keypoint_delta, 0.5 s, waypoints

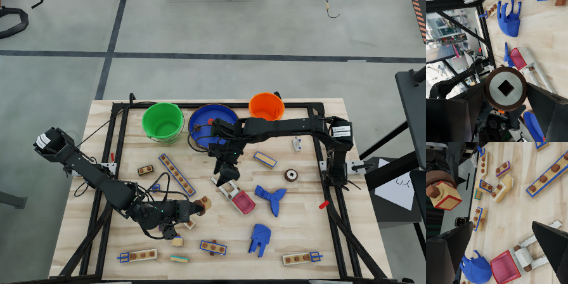R 3 867 271, -47 64 -61, -11 64 76, 77. L -65 819 155, 88 45 13, -47 86 20, 51. Camera 1021, -1 90 43, 100 2 0

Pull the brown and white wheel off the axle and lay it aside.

R490465446538486479426423472 L500500500507487497493513503
